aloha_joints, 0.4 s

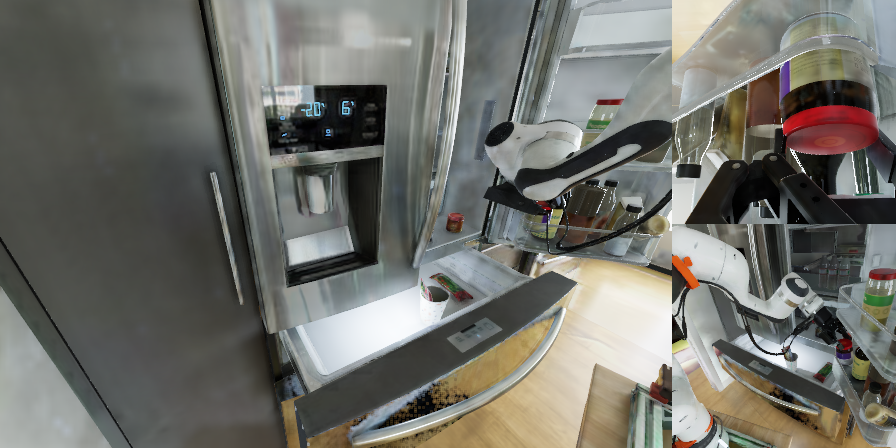R joints -31 2 -4 -121 -59 122 109, 395 -465 191, -27 -73 -63, 94 -34 0, 63. Camera 257 531 499, 66 -61 -43, -69 -73 -2
[-0.538, 0.043, -0.069, -2.117, -1.037, 2.125, 1.909, 0.72]

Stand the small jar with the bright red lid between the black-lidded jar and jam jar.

[-0.455, -0.091, 0.007, -2.151, -1.092, 1.913, 1.946, 0.26]
